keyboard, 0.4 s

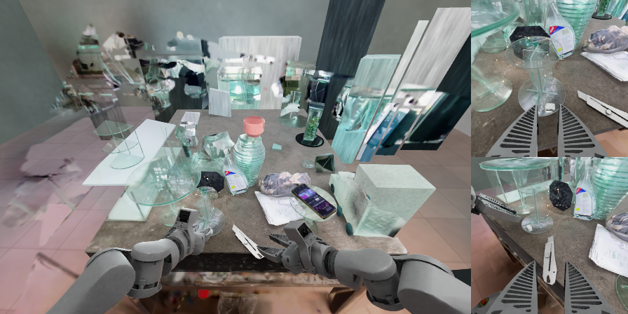R 101 616 349, -50 65 57, 75 1 66, 53. L -127 633 413, 16 70 70, 97 0 -22, 37. Base. Camera 725, 0 59 81, 100 1 0

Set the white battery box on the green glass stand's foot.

R> z2 L> a4 r30 s34 i4 l1
